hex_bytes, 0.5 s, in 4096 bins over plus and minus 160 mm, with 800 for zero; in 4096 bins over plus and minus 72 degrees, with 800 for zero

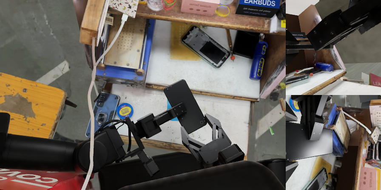R 145 692 81, -42 36 83, 89 -2 46, 70. L 103 691 121, 89 -1 46, -7 98 16, 8. Camera 864, 0 97 23, 100 0 0

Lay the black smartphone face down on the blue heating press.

7F98017FC8038037FC87B8008008007FE80580C7EB
